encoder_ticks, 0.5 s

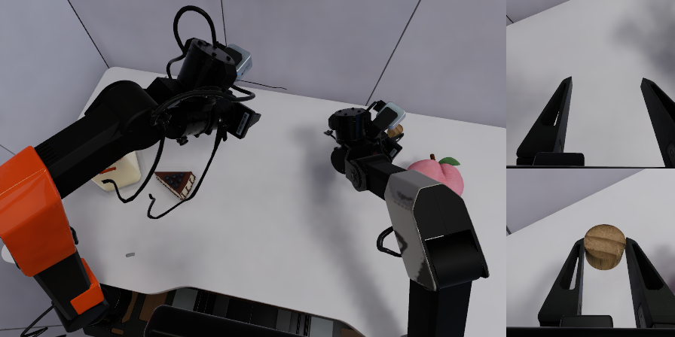R joints 25 132 -83 -9 -60 32, 517 -249 86, 72 -64 -28, -64 -76 9, 30. L joints -35 112 -112 43 9 -8, 397 85 227, 68 -30 -67, -41 -91 0, 59. Camera 60 -8 668, 44 10 -89, 22 -98 0
2336,3555,1102,1951,1363,2407,30,1649,3317,770,2534,2145,1963,59

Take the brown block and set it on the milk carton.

2393,3430,1338,1651,1497,2162,0,1649,3317,770,2534,2145,1963,59
